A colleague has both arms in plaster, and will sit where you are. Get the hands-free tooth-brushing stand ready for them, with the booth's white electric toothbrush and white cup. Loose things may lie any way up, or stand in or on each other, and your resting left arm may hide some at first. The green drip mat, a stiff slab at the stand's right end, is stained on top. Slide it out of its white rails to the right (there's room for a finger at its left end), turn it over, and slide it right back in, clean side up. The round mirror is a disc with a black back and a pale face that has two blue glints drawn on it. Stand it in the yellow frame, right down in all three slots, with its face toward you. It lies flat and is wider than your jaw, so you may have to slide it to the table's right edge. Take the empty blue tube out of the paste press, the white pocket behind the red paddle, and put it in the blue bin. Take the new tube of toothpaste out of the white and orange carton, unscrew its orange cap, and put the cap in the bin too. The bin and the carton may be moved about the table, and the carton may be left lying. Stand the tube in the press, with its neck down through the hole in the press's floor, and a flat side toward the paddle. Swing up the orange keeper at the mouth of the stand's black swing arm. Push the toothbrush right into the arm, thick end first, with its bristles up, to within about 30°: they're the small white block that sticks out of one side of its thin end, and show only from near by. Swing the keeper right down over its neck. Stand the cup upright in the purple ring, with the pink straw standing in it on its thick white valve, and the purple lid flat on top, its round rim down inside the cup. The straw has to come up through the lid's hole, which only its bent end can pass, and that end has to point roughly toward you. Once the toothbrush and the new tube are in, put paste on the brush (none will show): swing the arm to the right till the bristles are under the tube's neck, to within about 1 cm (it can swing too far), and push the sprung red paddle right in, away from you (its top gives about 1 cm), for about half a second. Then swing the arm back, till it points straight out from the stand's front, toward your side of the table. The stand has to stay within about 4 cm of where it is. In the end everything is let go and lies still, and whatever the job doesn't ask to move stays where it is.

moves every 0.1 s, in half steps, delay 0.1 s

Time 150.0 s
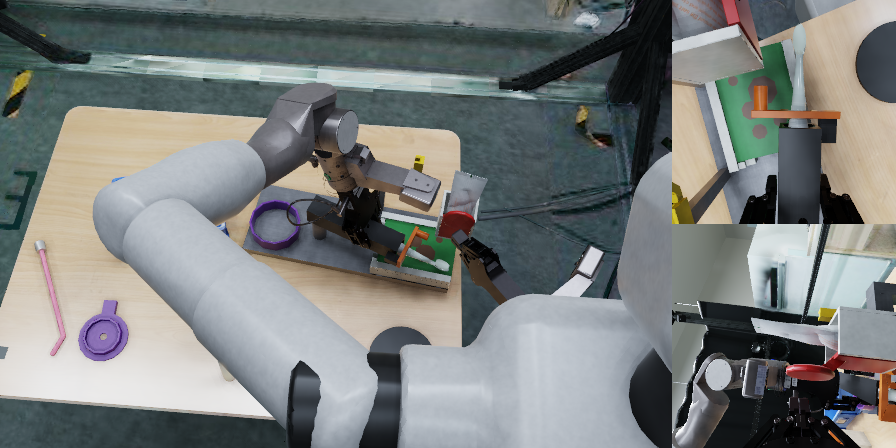C561 R542722373442496581505600508000e624704254 L513756389528595487461499408038e453654338

L503494520503488497500
L501494517501488496500
L500494521501484496500
L501494525501482496500
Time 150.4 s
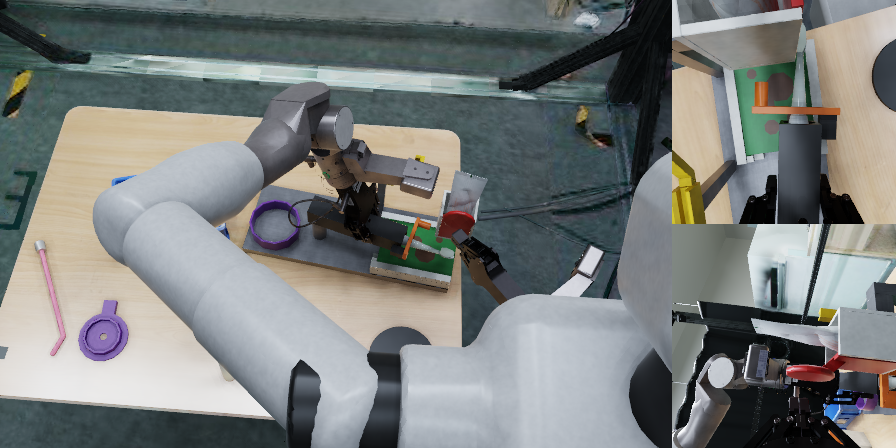C561 R542722373442496581505600508000e624704255 L514756392531594489470499405038e453655337

Re512500508 L499494525501482496500
Re512500508 L499494518502488499500
L499494512
L502494509
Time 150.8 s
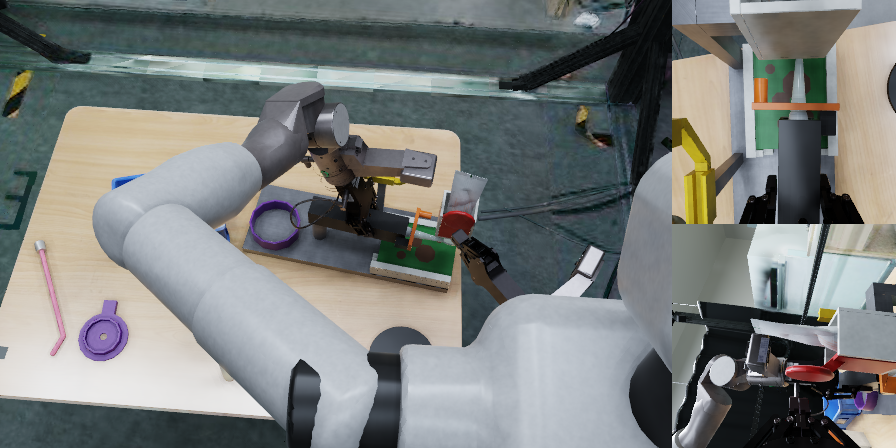C561 R542723373442496581505600508000e625704255 L514756394533594492479499402038e453655337

L502494509
L502494509
L502494509
L502494509
L500494506
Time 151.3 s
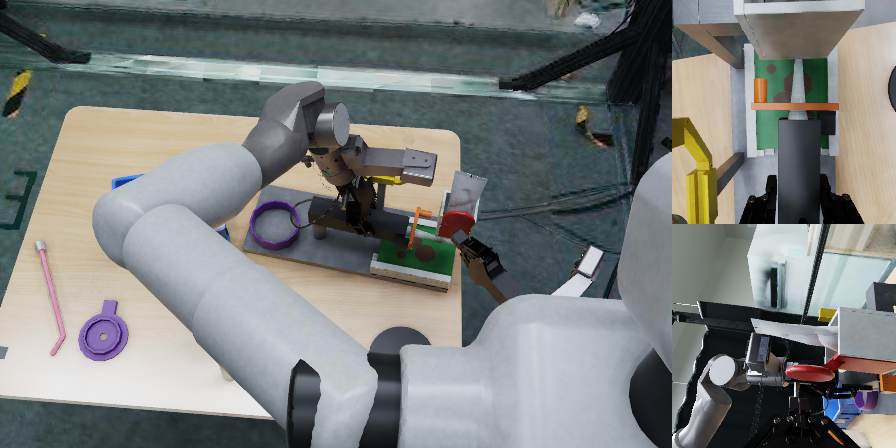C561 R542723373442496581505600508000e626704256 L514756394533594492479499402038e453655337

L499496504
hold
hold
R502500513
R505500525
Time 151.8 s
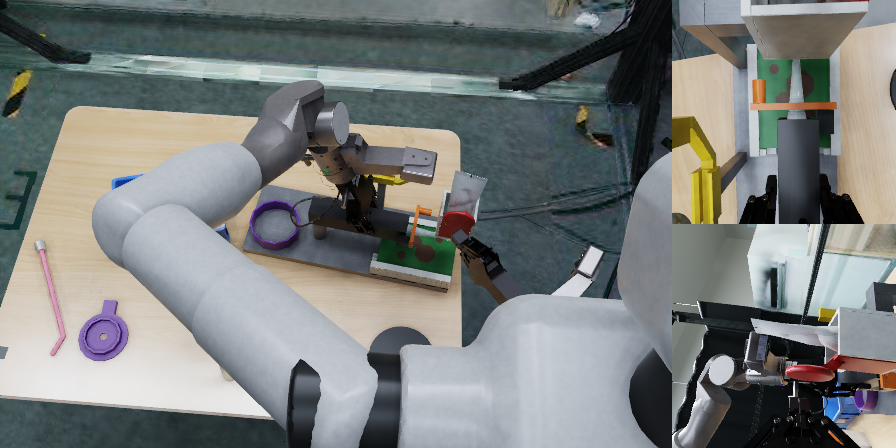C561 R542723373442496581505600508000e626704256 L514755395533594493480500402038e453655337

R507496527
R505496518
R504498514
R504500516
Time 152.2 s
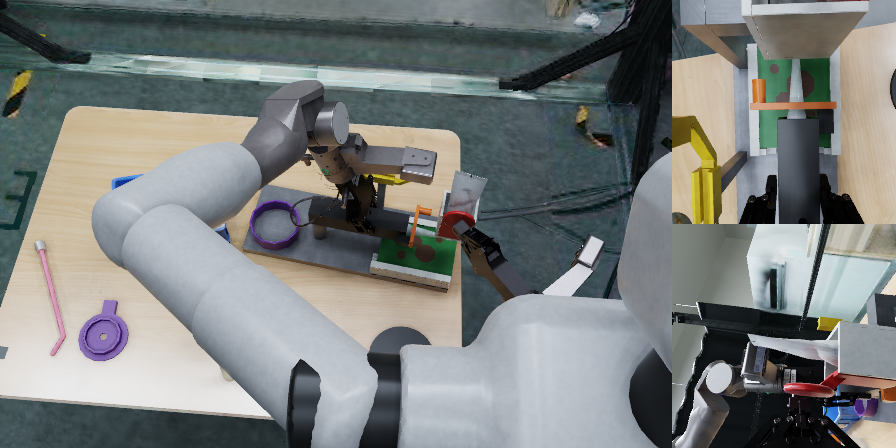C561 R543723377442497581505600508000e625705259 L514755395533594493480500402038e452655337

R504498516
R504498516
R507498519
R507498519
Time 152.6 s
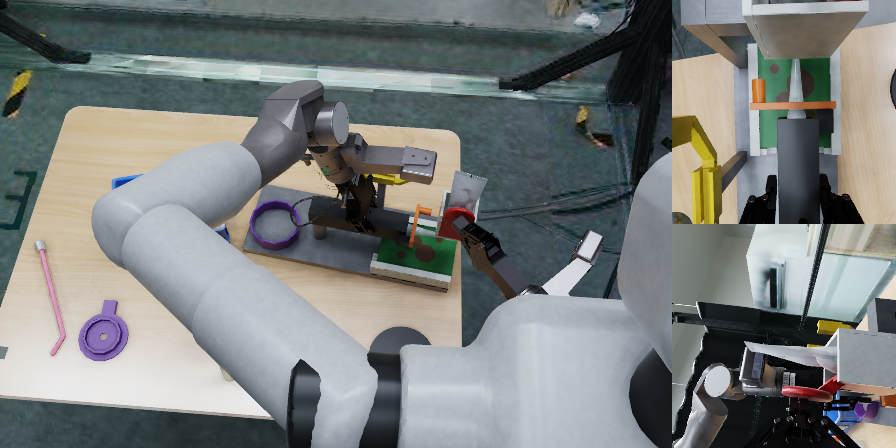C561 R543723379441497581505600508000e625705260 L514755395533594493480500402038e452655337

R507498512
R506498508e506500508
R505498506e507500506
R505498506
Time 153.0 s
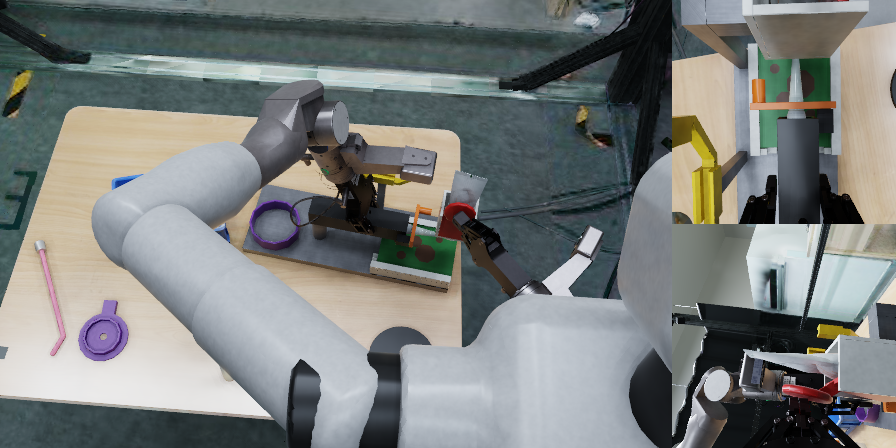C561 R543723381441496581504600508000e625706262 L514755395533594493480500402038e452655337

R505498506
R505498504
R505498504
R505498504
R505498504
R505498504
R503498503
R503498503
R503500503
R503500503
R503498503
R497498480
R493500460
R512518451499500502514
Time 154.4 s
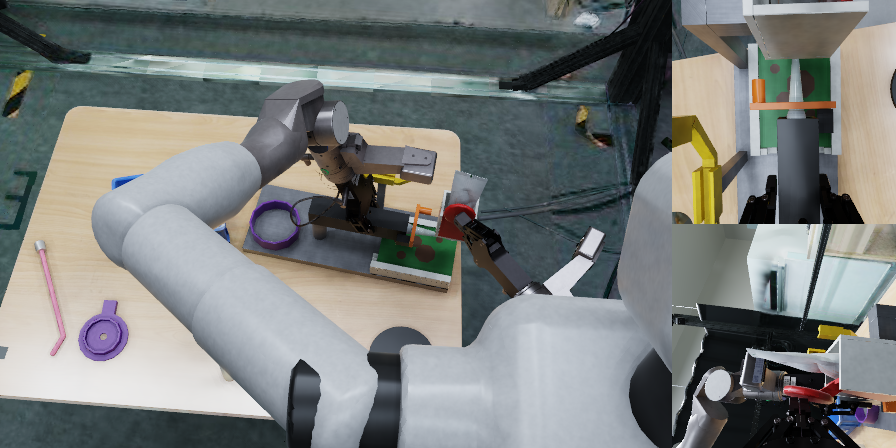C561 R543722380442496581505600508000e626706261 L514755395533594493480500402038e452655337

R534534456498502501506
R535538467
R527548485496504501500 L498500493499512502500
R527560500497508503505 L494500484501522504500
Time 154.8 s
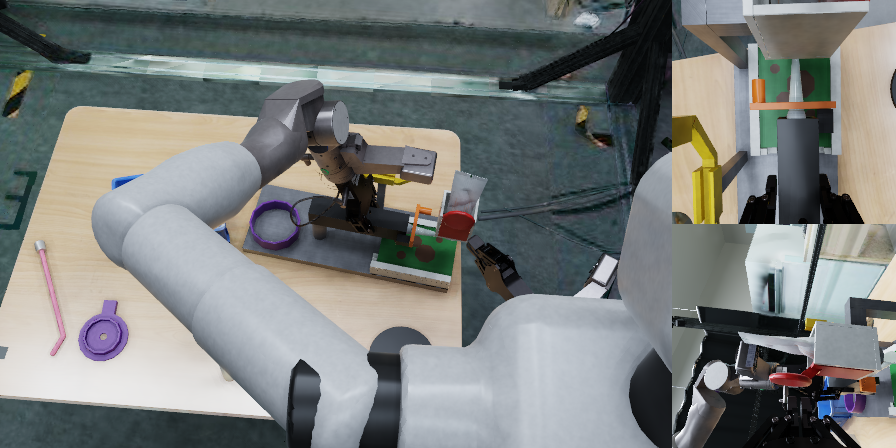C561 R549728372444497583504600507003e629703255 L514755395533594493478500402038e453655337

R525568505495508503506 L493504481501524504500
R522566509495506503508 L491508474498524506500
R526564510498508501506 L490508472500524506500
R526564510498508501500 L489508474500524506500
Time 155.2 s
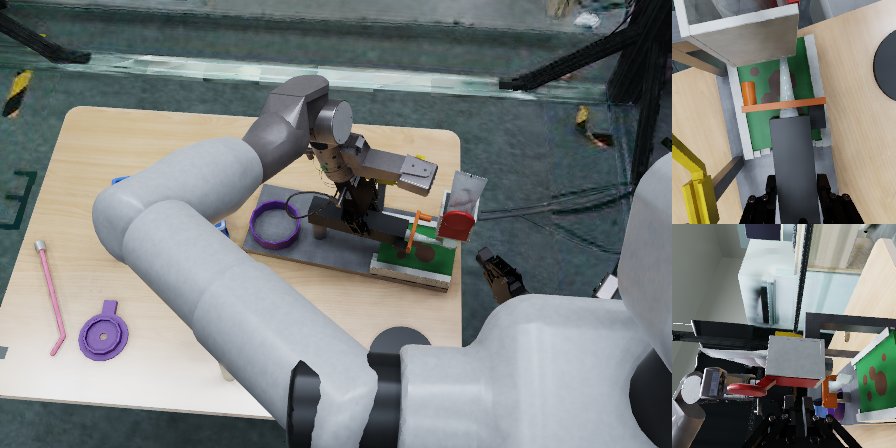C561 R555739373448498586503600505008e628704256 L513754393530595490465501406038e453654338

R524564509497506503506 L488508471498526506500
R526566510497508503505 L487508473500526506500
R524564509495508503500 L487508475500524506500
R520566510495506503505 L485506473500524506500
